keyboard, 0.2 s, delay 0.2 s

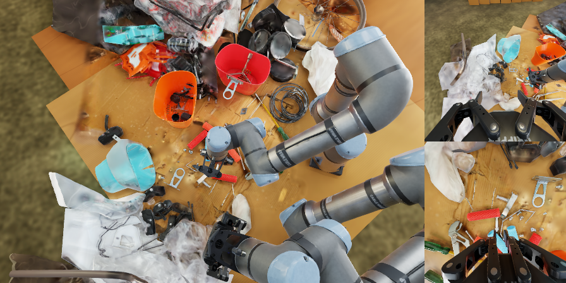R 16 1129 278, 0 100 1, -94 0 33, 22. L -1 779 -22, -46 87 16, 36 2 93, 88. Camera 1213, 0 95 31, 100 0 0

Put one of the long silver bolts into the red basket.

-
